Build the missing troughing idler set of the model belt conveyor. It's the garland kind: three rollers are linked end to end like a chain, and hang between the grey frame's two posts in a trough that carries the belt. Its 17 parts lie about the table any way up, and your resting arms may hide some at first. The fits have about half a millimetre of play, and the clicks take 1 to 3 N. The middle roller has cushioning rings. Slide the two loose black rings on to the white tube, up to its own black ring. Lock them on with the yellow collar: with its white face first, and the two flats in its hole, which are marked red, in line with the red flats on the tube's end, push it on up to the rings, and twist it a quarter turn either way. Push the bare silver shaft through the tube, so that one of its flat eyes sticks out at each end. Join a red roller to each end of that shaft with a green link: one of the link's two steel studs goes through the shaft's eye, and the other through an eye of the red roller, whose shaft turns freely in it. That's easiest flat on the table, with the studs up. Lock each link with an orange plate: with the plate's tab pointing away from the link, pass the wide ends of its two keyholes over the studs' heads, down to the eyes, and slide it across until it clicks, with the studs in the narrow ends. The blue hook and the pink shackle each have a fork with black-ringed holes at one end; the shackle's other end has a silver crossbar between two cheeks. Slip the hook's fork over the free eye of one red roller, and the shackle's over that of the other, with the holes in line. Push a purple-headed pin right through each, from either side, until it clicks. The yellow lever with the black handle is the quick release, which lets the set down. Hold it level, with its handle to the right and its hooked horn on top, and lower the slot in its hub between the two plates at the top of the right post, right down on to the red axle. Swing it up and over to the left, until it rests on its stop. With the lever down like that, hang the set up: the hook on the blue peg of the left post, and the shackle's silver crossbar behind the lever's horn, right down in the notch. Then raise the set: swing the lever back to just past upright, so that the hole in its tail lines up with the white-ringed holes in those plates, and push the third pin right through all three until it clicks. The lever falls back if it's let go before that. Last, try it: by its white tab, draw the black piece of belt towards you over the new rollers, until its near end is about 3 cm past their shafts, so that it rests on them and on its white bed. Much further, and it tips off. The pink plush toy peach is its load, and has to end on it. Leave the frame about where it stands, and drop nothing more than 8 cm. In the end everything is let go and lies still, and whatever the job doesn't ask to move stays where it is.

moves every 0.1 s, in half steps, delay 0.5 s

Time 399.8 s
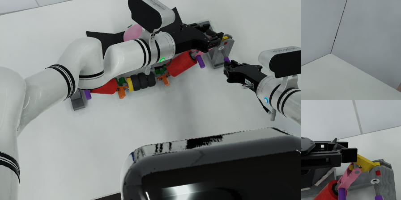C568 R548705354461560570592526529012e603649248 L538688365577542548562470428033e448621292

L500500500500500500492
L500500500500500500492
L500500500500500500495
L500500500500500500495
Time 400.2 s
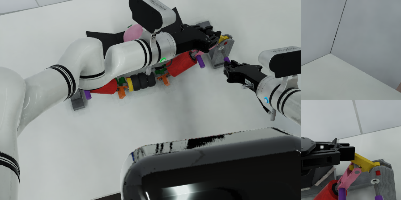C568 R548705354461560570592526529012e603649248 L538688366577542548562470428015e448621292

L500500500500500500504
hold
hold
hold
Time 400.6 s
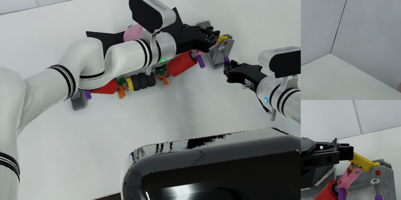C568 R548705354461560570592526529012e603649248 L538688366577542548562470428014e448621292

L510494503507502509500
L519488507513504520500
L525486510515502522500
L527486510515502522500
L529490510511502522500
L529492510511502522500
L529496508509502520500
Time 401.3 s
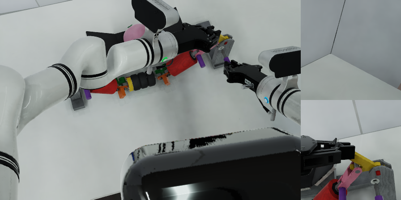C568 R548705354461560570592526529012e603649248 L540687366574545549563477426015e449619293

L523498508508502515500
L519500507506500513500
L512500504503500509500
L510500503503502505500
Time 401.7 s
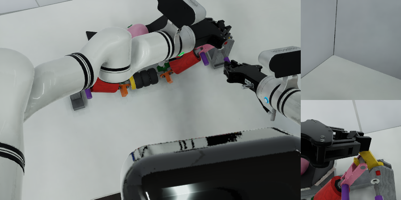C568 R548705354461560570592526529012e603649248 L545685368567552553564494424015e454614296

L510500503503502505500
L512502504503502507500
L512502504503502507500
L512502504503502505500
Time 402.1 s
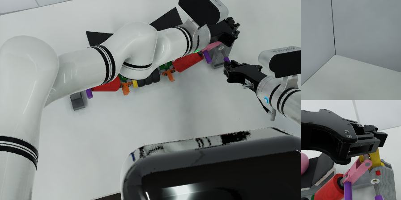C568 R548705354461560570592526529012e603649248 L549685369563556554564503423015e460610298

L510500503503502505500
L506500501
hold
hold
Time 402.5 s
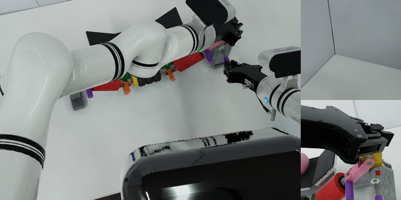C568 R548705354461560570592526529012e603649248 L551685370561557555562507422015e464608298

hold
R500500502
R497500504
R497500508
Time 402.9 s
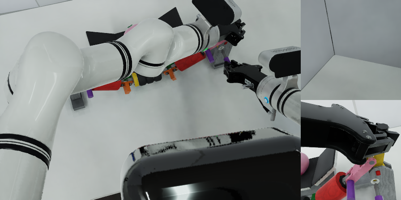C568 R548705354461560570592526529012e603649248 L552685370561558555562510422015e466607298

R497500510
R497500510
R497500510
R496500512
R496500512
R497500508
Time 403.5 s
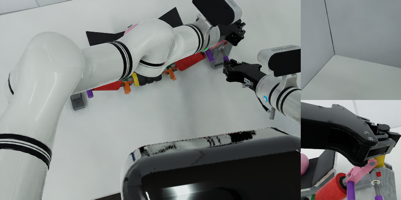C568 R548705355461560570592525529012e603650250 L552685370561558555562510422015e466607298

R497500508
R497500510
R497500506
R497500506
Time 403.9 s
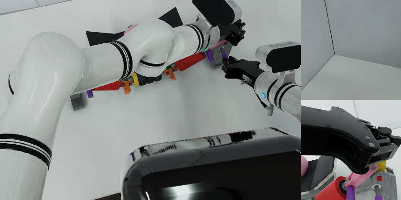C568 R547705357461560570592525529012e602650252 L552685370561558555562510422015e466607298

R497500510
R497500508e506498511
R497500508e508498511
R499500510
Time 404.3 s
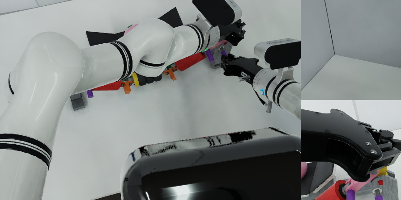C568 R547705358461560570592525529012e602651253 L552685370561558555562510422015e466607298

R497500508
R497500508
R497500506
R500500500
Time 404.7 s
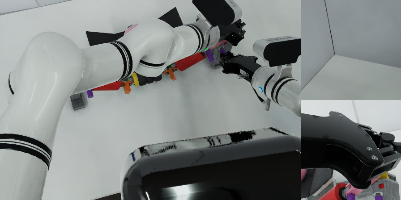C568 R546705360461560570592526529012e602651255 L552685370561558555562510422015e466607298

R500500500
hold
hold
hold
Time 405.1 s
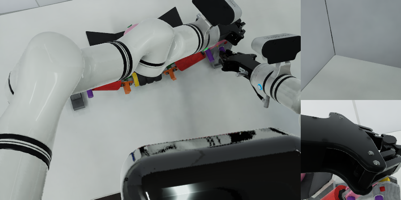C568 R546705361461561569592525529012e603651257 L552685371560558555562510422015e466607298

R500500500500500500514 L500500498500500500524
R500500500500500500511 L500500498500500500524
R500500500500500500508 L498502502500500500516
L493504505
L491504505
L493504505
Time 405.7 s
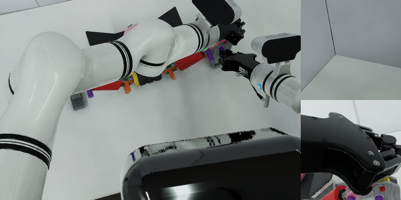C568 R546705361461561570592525529013e603651257 L552685370561557555562510422022e466607298

L493504505
R508488485 L471490490500496502500
R517474470 L452476471498492502500
R515486478 L457482490500492502500
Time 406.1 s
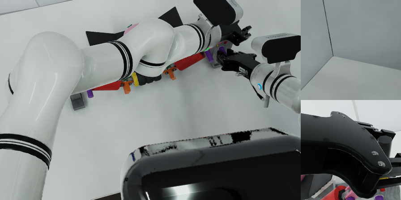C568 R546705361461560570592525529021e603651256 L553685370562557554561509421037e465607298

R518486474 L452496499495482503506
R520472463 L439502489489468504506
R518484472 L435506488489464504500
R510502489 L436510493489462504500e481526491
R503504496 L439514491489462504500e489530490
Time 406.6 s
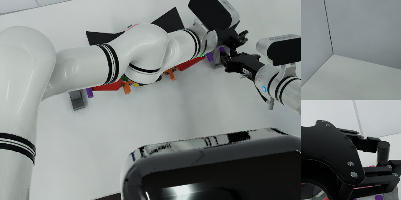C568 R548701358461560570592525530021e605649253 L549681365560558555563508423038e458606299

L442522481487462504500
L444522484491464505500
L446520484493464503500
L444522482493464503500
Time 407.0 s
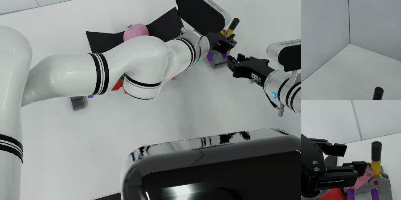C568 R550698354461560570592525529021e607647249 L538681362546563563579504439043e454607298

L446522482493464503500
L446524482496464501500
L446526480498464502500
L446530480497464504500
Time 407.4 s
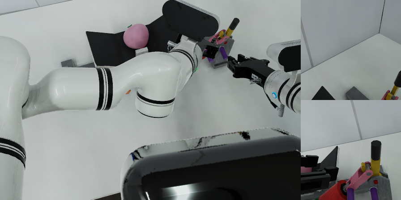C568 R550698354461560570592525529021e607647249 L528684358527568568592501462043e455612297

L446530480498464502500
L450528482500466502500
L456526485502472502500
L466522485502478502500
